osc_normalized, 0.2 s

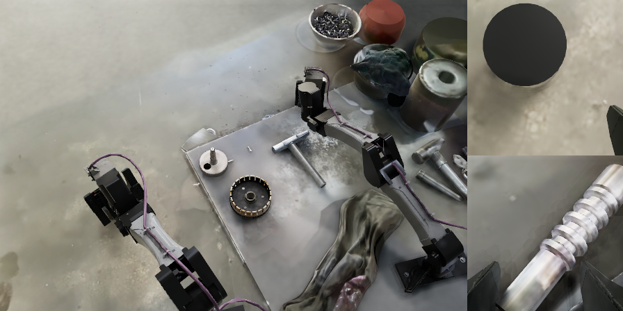R 702 -198 12, 89 -36 -29, -35 -93 6, 49. L 375 511 134, 71 35 -61, 44 -90 -1, 86. Camera -193 311 1219, 50 -13 -86, -24 -97 0

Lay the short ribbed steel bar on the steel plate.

[0.002, -0.013, -0.004, 0.005, -0.005, -0.010, 0.84, 0.000, 0.000, 0.000, 0.000, 0.000, 0.000, -0.99]
